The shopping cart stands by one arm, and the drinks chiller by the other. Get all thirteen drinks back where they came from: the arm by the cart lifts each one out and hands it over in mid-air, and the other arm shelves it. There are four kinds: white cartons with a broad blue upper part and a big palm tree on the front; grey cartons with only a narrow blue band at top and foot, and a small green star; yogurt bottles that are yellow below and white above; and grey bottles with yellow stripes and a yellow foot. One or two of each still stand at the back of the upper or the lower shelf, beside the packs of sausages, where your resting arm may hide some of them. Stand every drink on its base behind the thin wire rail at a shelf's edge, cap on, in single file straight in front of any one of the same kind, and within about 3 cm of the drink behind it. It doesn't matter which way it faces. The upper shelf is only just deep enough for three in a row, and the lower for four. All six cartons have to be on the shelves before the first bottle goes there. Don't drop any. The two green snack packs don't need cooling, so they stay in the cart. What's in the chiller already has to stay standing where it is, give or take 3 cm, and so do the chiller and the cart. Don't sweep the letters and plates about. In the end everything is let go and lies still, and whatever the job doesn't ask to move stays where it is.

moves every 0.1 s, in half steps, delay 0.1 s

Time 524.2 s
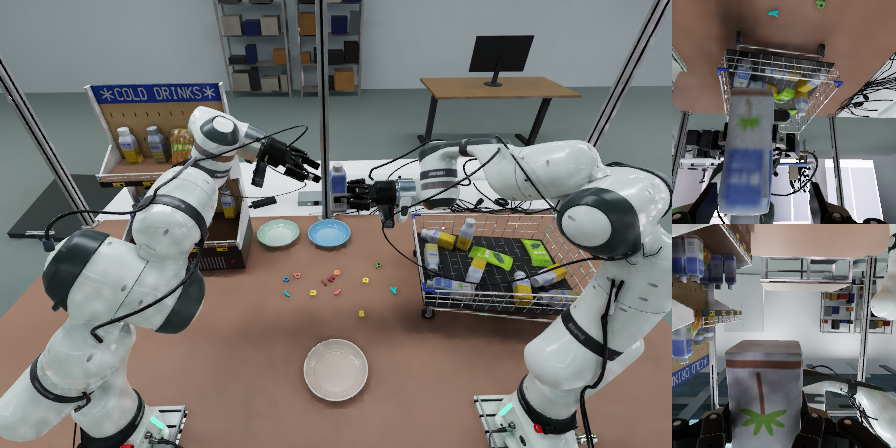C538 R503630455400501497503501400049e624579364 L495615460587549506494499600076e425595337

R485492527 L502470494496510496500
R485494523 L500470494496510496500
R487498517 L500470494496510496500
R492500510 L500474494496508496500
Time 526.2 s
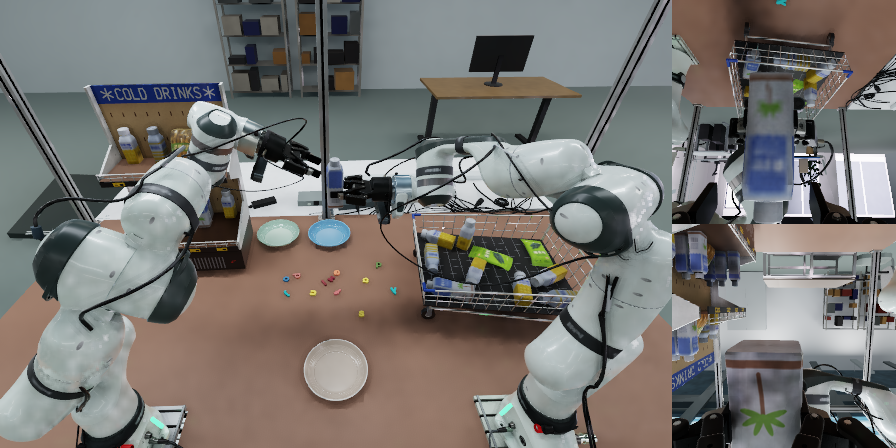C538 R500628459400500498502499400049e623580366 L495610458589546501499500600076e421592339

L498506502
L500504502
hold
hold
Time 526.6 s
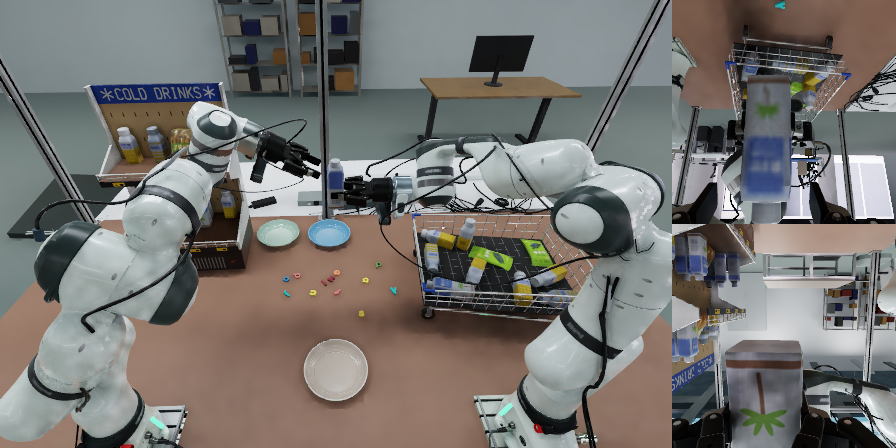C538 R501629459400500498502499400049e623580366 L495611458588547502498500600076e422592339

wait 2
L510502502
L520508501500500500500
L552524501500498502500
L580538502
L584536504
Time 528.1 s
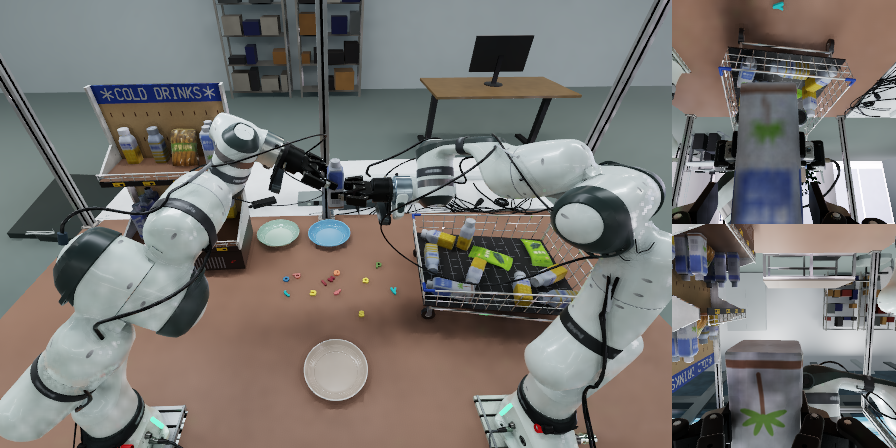C538 R501629459400500498502499400049e623580366 L507619458587550503497499600067e426596338

L510490504496500498460
L508494498498502498460
L506494496498500498460
R496500496502500500531 L506494496498500498460
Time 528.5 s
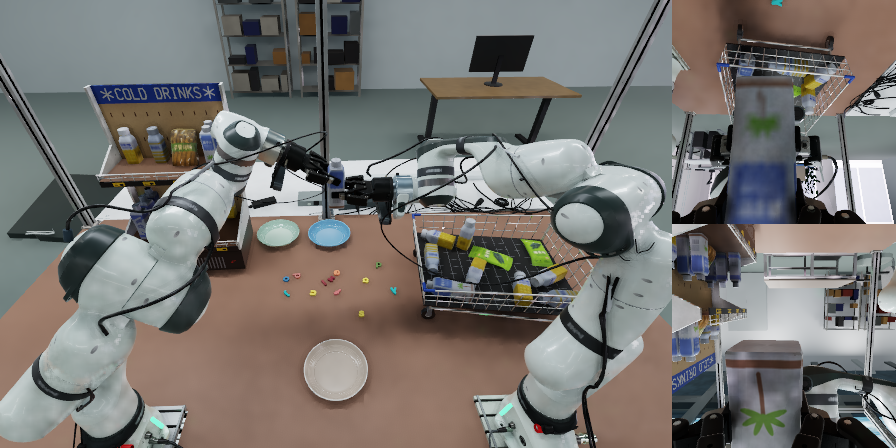C538 R501628459400500498502499400049e623580366 L508618459587549503497499600049e426596340

R496502496502498500531 L504496494
R496502496502498500531 L504496494
R496504498502500500525 L500496496
R512510503500502498511 L476494499
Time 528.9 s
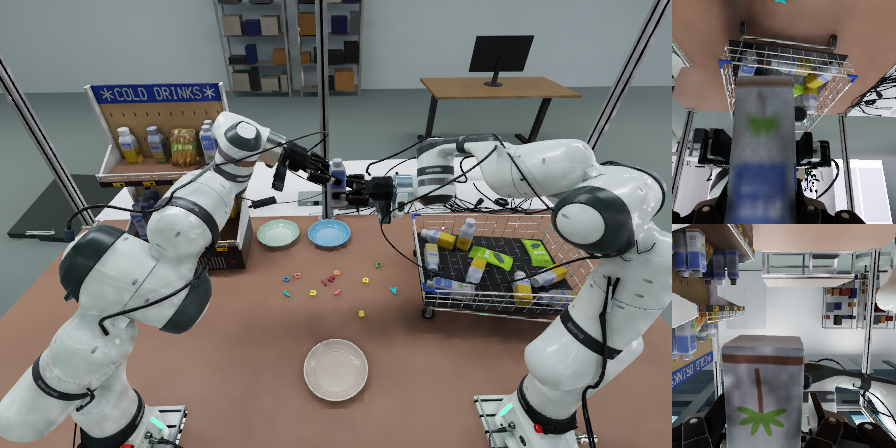C538 R500627458400499497503500400075e623580366 L509618459587549502497501600049e427597340

R526514507 L454492500
R554516509 L408496499502498500490
R580516508 L366504497
R602526499497498490500 L330528500500486506490
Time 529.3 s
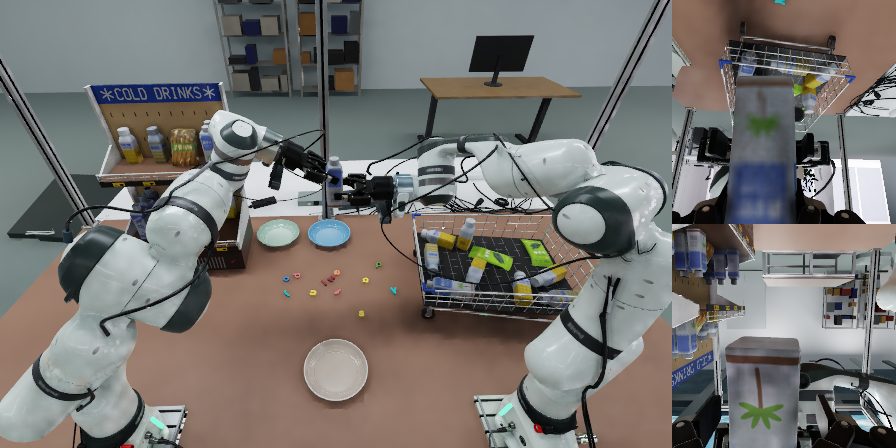C538 R502627459400499498502500400080e624579365 L504617460588548503496502600049e426596339

R615536492495496482500 L312550497499476512490
R619552482490496469500 L308576498497462518490
R617564476486496461500 L308598496497452520490
R614572470482496455500 L310612502497442524490
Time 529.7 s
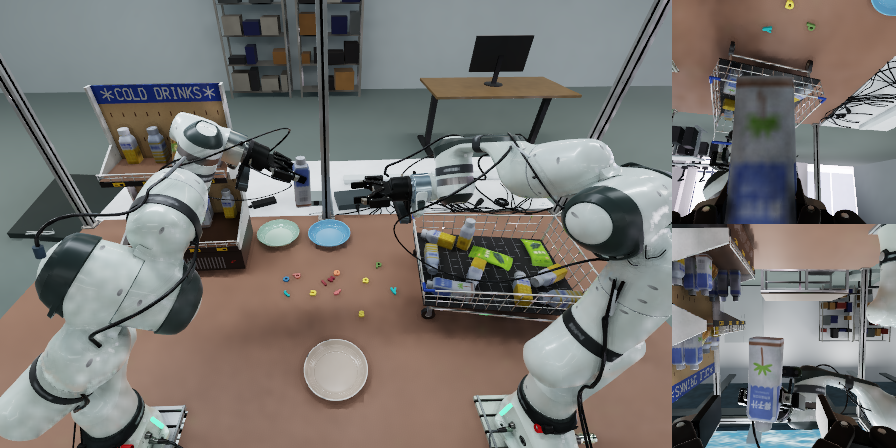C538 R517632459400509496504498400080e627578361 L479620463585550514481504598049e425595334

R614574468482496453500 L307620508497434526490
R614578470482498451486 L305622508497430524490
R614578472482498451486 L301620506497430524490
R614580472482500451486 L299618506497428520490
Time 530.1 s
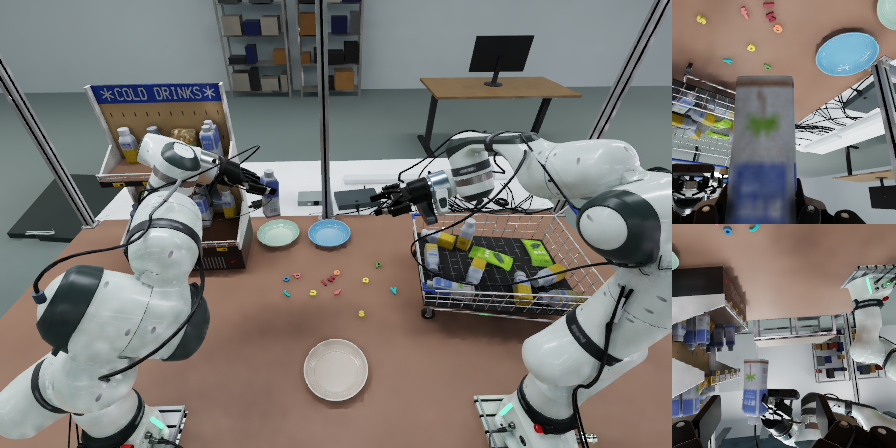C538 R533643455406533491506491401074e630577355 L453633467573557538451504587049e430601325

R612580472482502451500 L298612504499428516490
R612580472483502449500 L300608504503428510490
R614578472485504449500 L302608502506430508490
R614576472485504449500 L304610502506430506490
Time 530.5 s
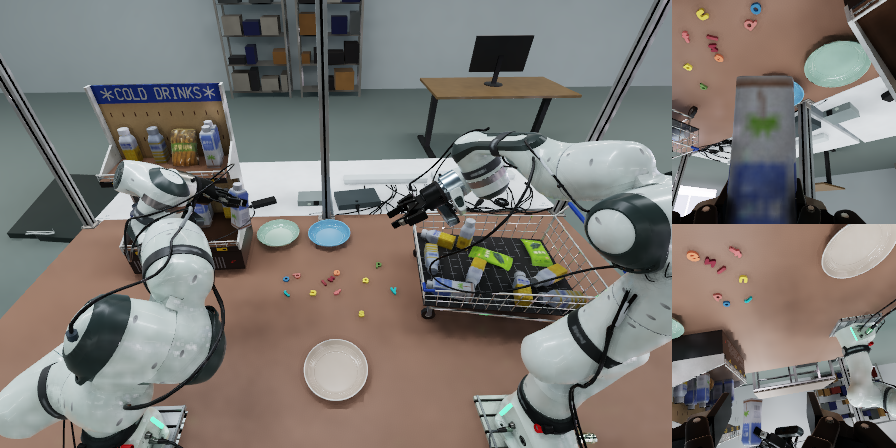C538 R548655452418556487504482402066e631576351 L425646472552560561423502564049e436610320

R614576472487506449500 L302612502506430506490
R614576472487506449500 L298610502508430506490
R612576472489506449500 L296608504510432506490
R612576472489508449500 L302604504510434506490
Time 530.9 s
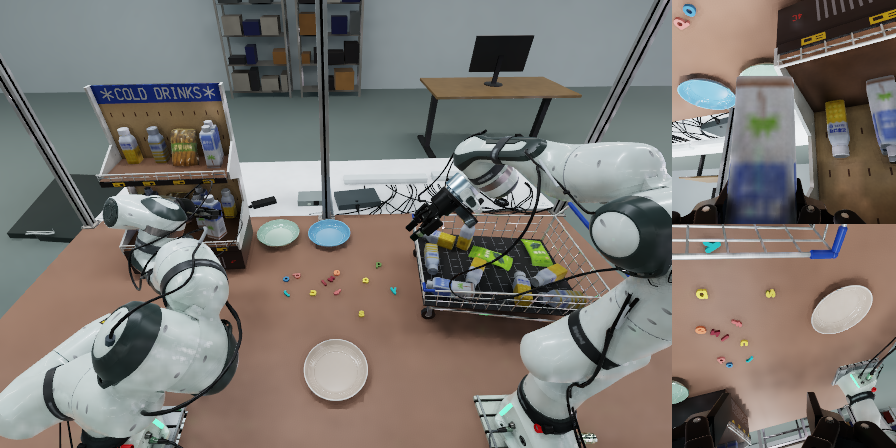C538 R564666448435574483498476403066e632576348 L399660475528555578406502533049e441617322

R612576472491508449500 L308598504510438506490
R611576474493510448500 L343580520508452508490
R611576474495510448500 L372564538505464510490
R609578473497510448500 L416538570503478512490
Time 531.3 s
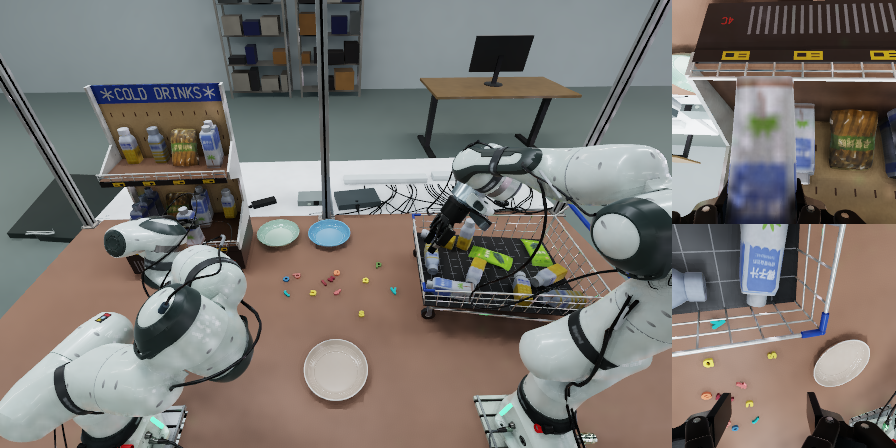C538 R580677445456588480489473404066e632576347 L374673480505549587400506502049e446623334

R609578473497510448500 L447520595501488514490
R606592471499508450500 L468508615499496514490
R600604469500508452500 L476504621497498514490
R578604470500508462500 L478508615497498514490
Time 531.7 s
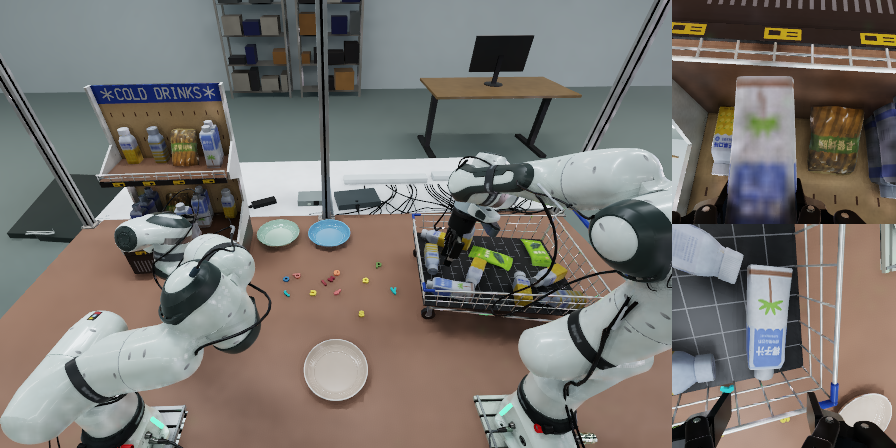C538 R596689441480596480479476405066e631576346 L367676495499548588400505496049e446627352

R558600471499506472500 L481512609497498512490
R535572482499504482500 L484534583498498510490
R522548493499502490500 L487552563498496510490
R514528503498502494500 L488550533497496512490
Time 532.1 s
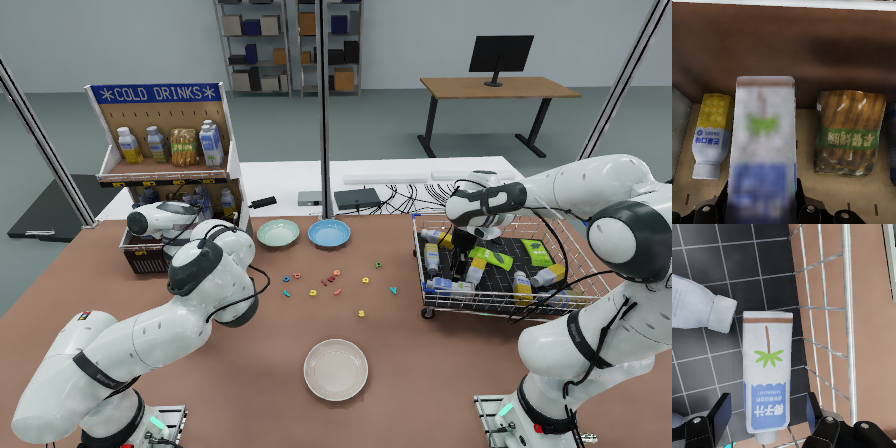C538 R603701437492598481474479406066e630576346 L366679512500548588400505497049e442629367

R512518507 L489542511497496514490
R512516507 L492518498497498514490
R512516507 L492502492499498514490
R512516507 L493490490499498512490
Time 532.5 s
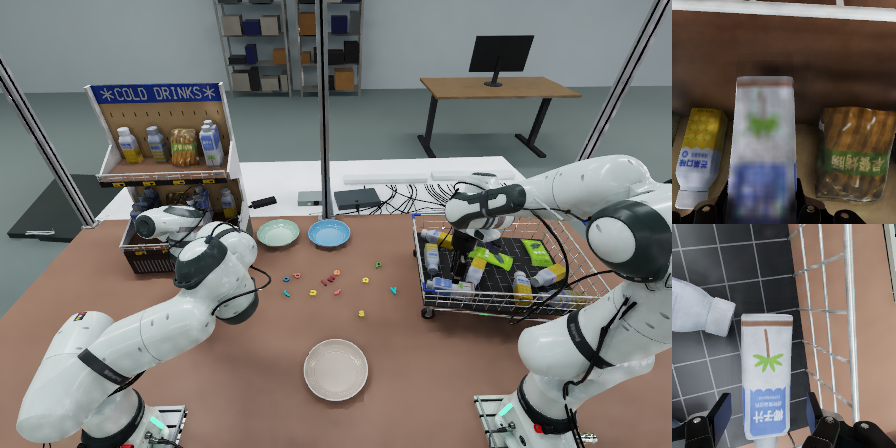C538 R603702436493598481474480406066e630576347 L365687517499549587400505496049e441633373

R508514504 L493488488499498512490
R504512504 L493488488499498512490
R500506504 L493488488499498512490
L497490488500500510490
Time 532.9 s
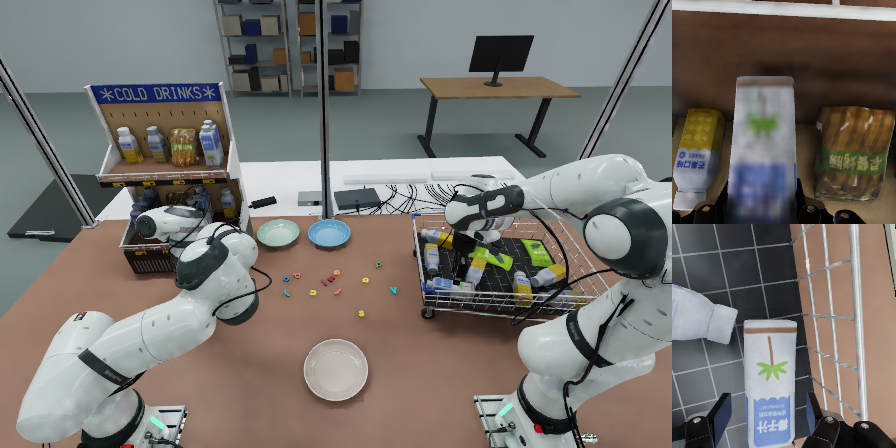C538 R605704437495598480473480406066e629576349 L364687517498549587400504495049e441634373

R498496504 L500492490500502508490
R500494502 L502494490498502506490
R500496500 L500498490
L499502490
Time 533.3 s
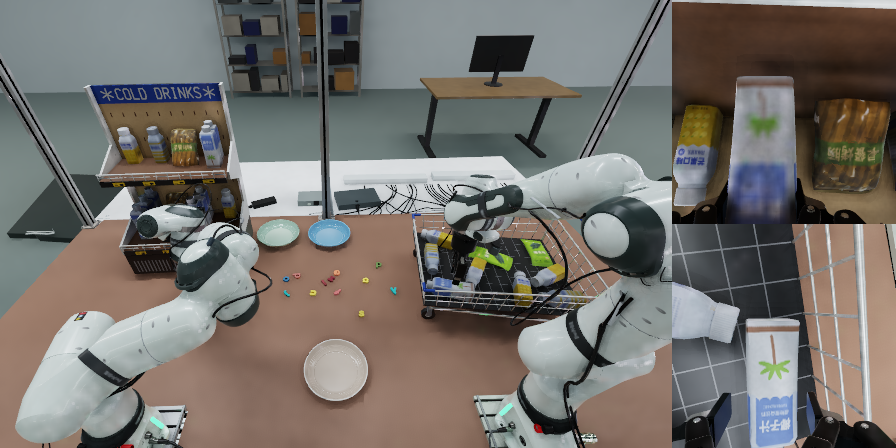C538 R604704437495598480473480406066e629576349 L365685517496548588400501495049e441634372

L497506490
L496506492
L498504494
hold
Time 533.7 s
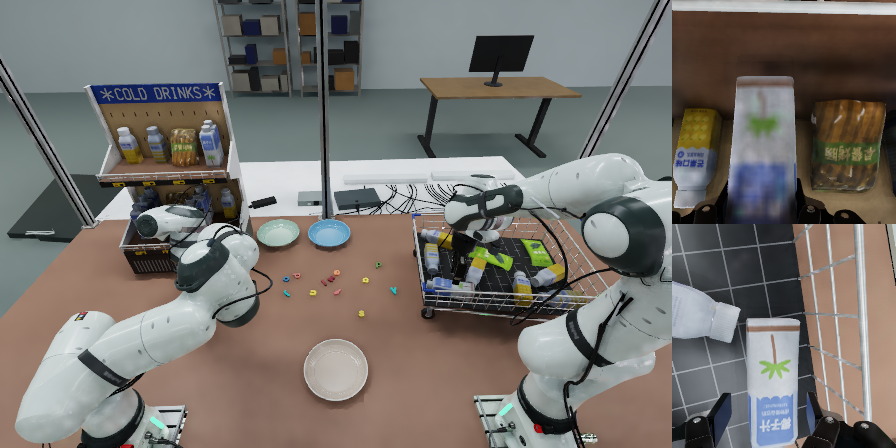C538 R604704437495598480473480406066e629576349 L364685516495549587400499495049e442634371

hold
hold
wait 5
R500504500 L502510500
R500510498 L502518498
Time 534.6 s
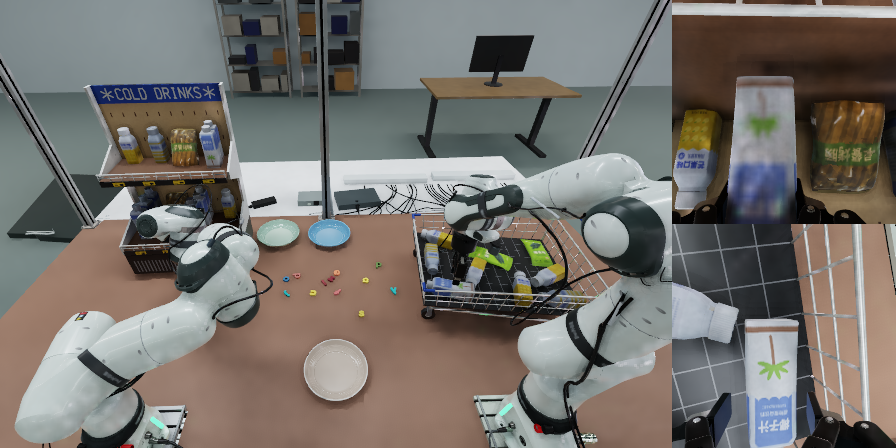C538 R604704437495598480473479406066e629576349 L364686515496549587400499495049e442634371

R500516498 L502532498498500500490
R500522496 L502542496
R500522498 L502536498
R498520500 L498524502
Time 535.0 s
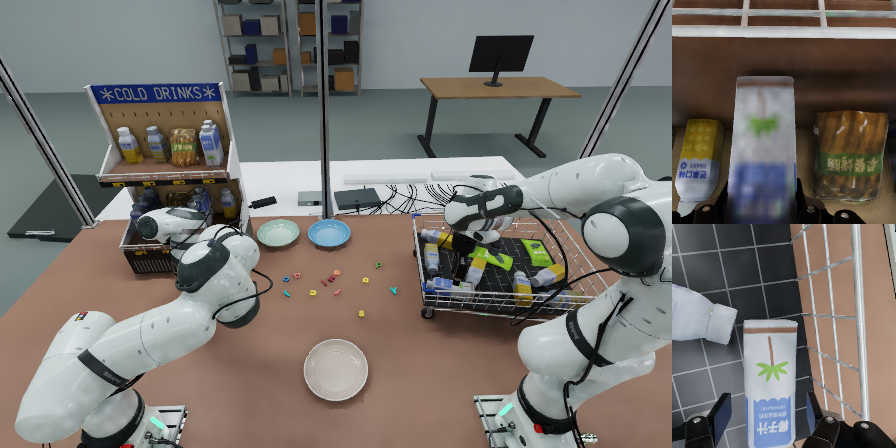C538 R605705437495598479473479406066e629576349 L365689515496551586400500496049e442634371

R498518502 L496512504
R498516504 L496512504
R496528502 L496512504
R496540500 L496512504
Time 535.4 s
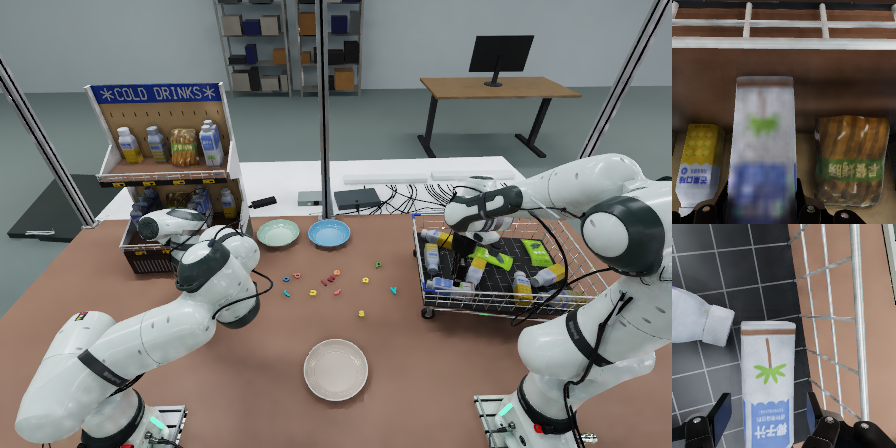C538 R605706436495598479473479406066e629576350 L365690514496551586400500496049e442635371

R494558494 L496512504502498502527
R495570490 L496510504502498502527
R495562490 L498510502500500502527
R494548494 L498510502500500502521
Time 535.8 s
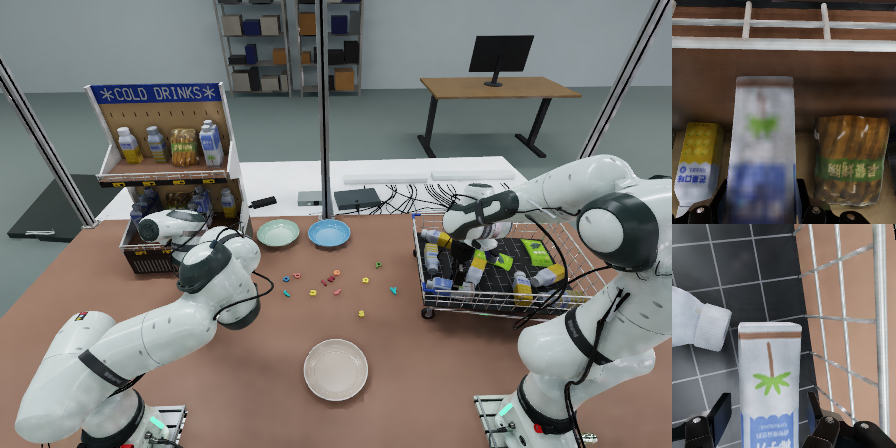C538 R604712435495598480473479406066e629576353 L365690514496550587400500496062e442635371

R494528498502500500460 L497492482500500502507
R496512502502500500460 L498476462
R496506500502500500460 L502448420
R496504500502500500460 L510428380
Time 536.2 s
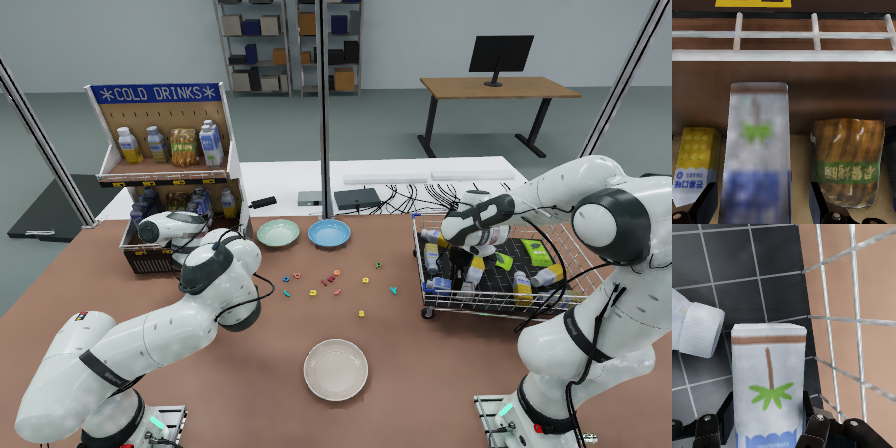C538 R604716435495598479473479406055e629577356 L364690513495549587400498495076e443636369

R498496502502500500460 L524416347
R498486504502500500460 L535422328492506494500
R499444512 L560432339488516491500
R501402520 L579446356483526487500
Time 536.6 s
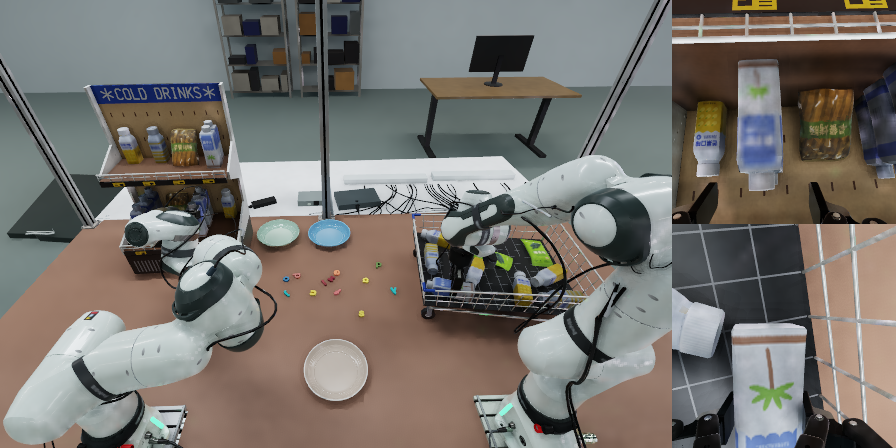C538 R604716435495598479473479406055e629577355 L366673496492545589400493495076e447632352

R486340531501500510490 L614454392481542487500
R474292541503500516490 L636458419481552487500
R436262543506498536490 L651458437483560487500
R396252541507494554490 L655458448487562489500
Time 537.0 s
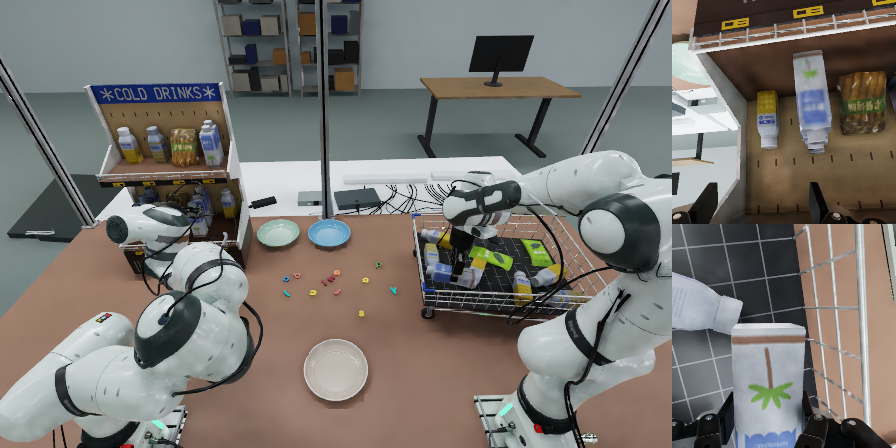C538 R602699440492597478474477406054e630576350 L384659482511547587401495516076e446623329

R362276535508490571490 L655458452489564489500
R344304530508488577490 L653458454490566492500
R336332528510488581490 L652454458490566492500
R335350526510488581490 L652448462490566492500
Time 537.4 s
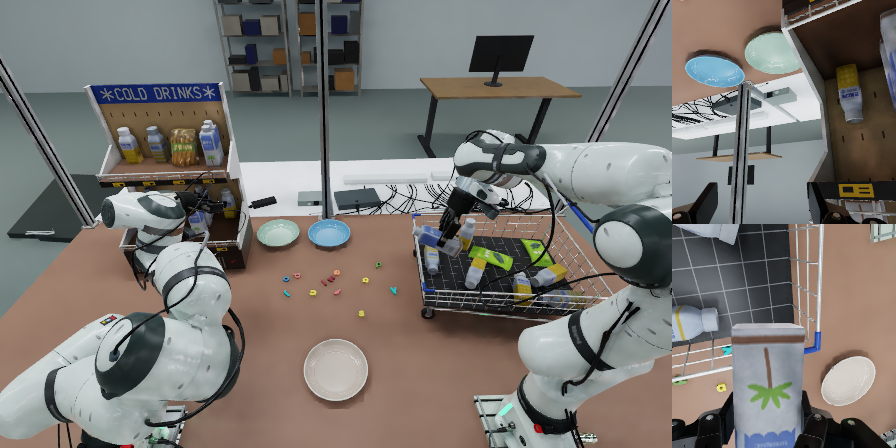C538 R583667446462591482483474405053e631576343 L411647475541546579412498547076e441618318

R334354528514490581490 L652444466488568491500
R334352530516492581490 L652440470488568491500
R334352534518494581490 L648436471488568493500
R336352540520496579490 L645432475488568493500
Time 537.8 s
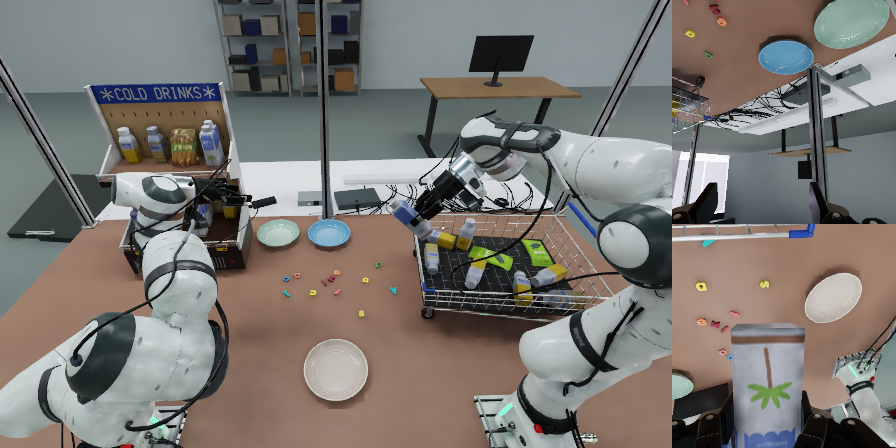C538 R558648448431571485496475403053e632576343 L437636469565545560432499574076e437612316

R336370544522498579490 L645428475490568494500
R338384546522500579490 L641424477492566494500
R339416548524504579490 L639424481494566492500
R339442550524508577490 L637422485496566492500
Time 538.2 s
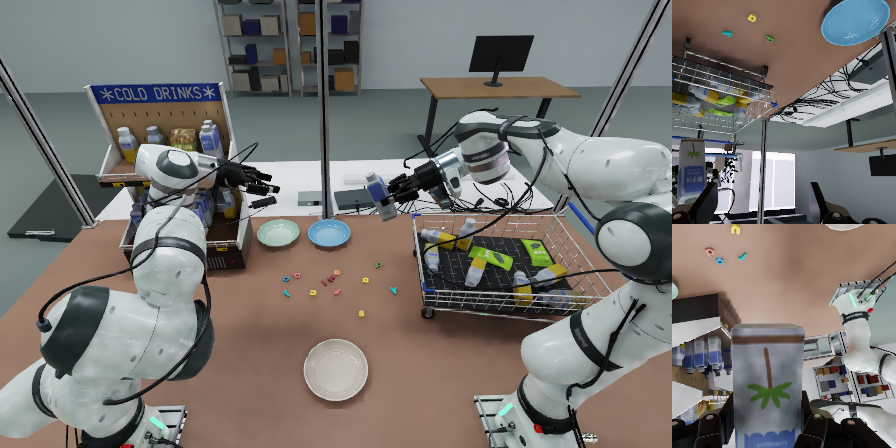C538 R534631451409540490505485401053e631576347 L464624462582544535460501592076e431603321

R349464547523510567490 L627428488499560490500
R360476543519510559490 L617430492501554488500
R388476536514508541490 L586448498501540488500
R412468536511506529490 L562462501500528490500
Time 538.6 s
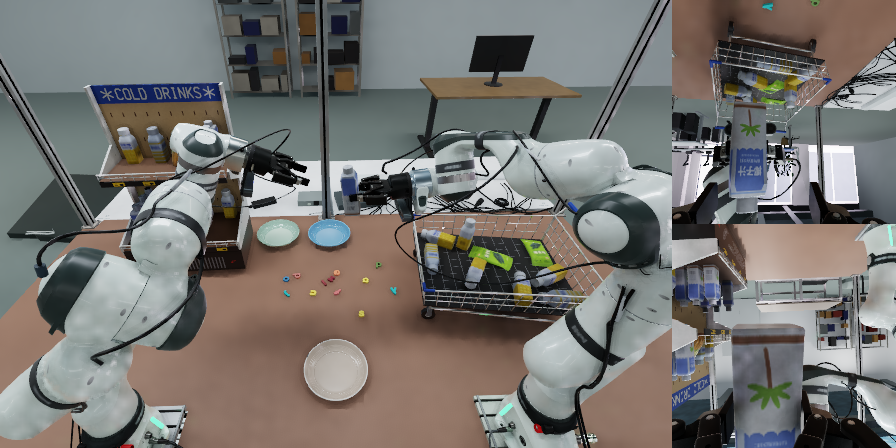C538 R511629454401510495505495400053e627577358 L488616458590541511488500599076e427597331

R444460533509506518490 L528474505498518492500
R464452530507506514490 L506480508498510494500
R481454525505508512490 L489480511498506494500
R489458521505508510490 L481478511498504494500
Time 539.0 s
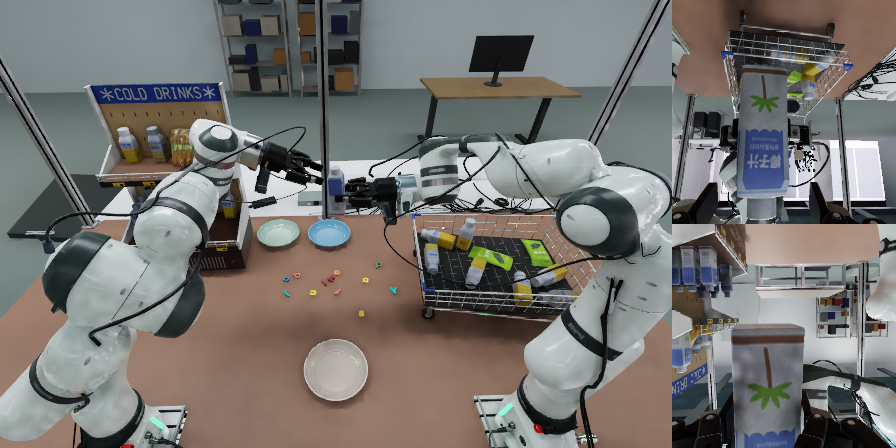C538 R503629456400505495505497400053e624579364 L497615457592540504496499600076e425595335

R491464520505506510490 L477476513498502494500
R491464518505506510490 L477476513498502494500
R491464518505506510490 L477476513498502494500
R491464518505506510490 L477476513498502494500
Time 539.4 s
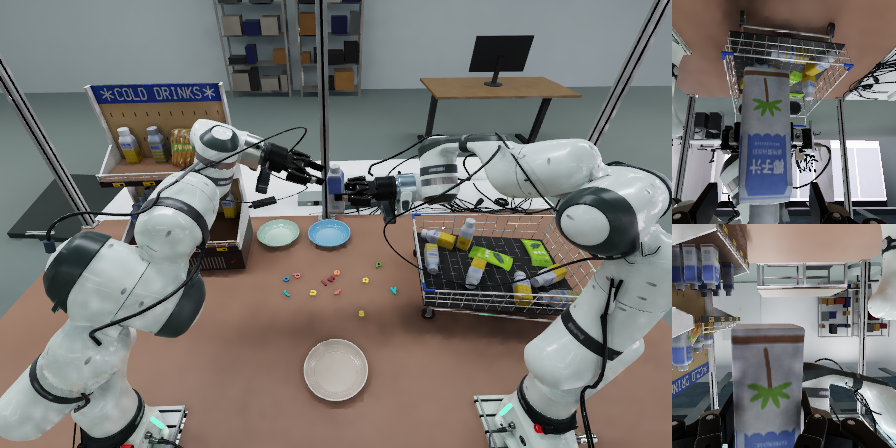C538 R503629457400504495505498400053e624579364 L497615457592540503497499600076e425595336

R493472514504504508490 L479478511496502494500
R496482510502502504490 L484484507
R498492506 L488490503
R500500504 L494496500
